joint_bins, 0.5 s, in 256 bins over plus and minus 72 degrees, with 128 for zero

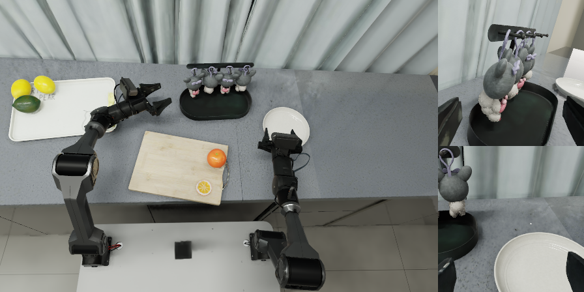R joints -5 63 -32 3 -14 -2, 338 -323 153, 96 -13 -24, -12 -99 6, 80. L joints -3 119 -80 73 -67 -67, 491 80 140, 51 -86 0, -85 -49 21, 80. Camera -122 -1 984, 43 -12 -89, -4 -99 12

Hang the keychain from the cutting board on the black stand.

done
